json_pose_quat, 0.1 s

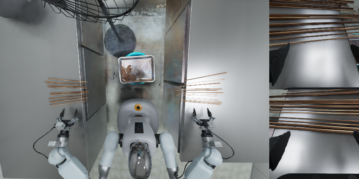R 283 -437 838, 86 0 -51, 0 -100 0, 92. L 274 507 836, 85 -2 -52, -1 -100 3, 92. Camera 530 20 1600, -14 2 -99, 0 -100 -2
{"right": {"position": [0.283, -0.437, 0.838], "rotation": [0.001, 0.870, -0.001, 0.493], "gripper": 0.092}, "left": {"position": [0.274, 0.507, 0.836], "rotation": [0.016, 0.873, 0.005, 0.488], "gripper": 0.092}}

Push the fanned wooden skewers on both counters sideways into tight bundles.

{"right": {"position": [0.281, -0.438, 0.836]}, "left": {"position": [0.272, 0.509, 0.835], "rotation": [0.016, 0.872, 0.004, 0.489]}}
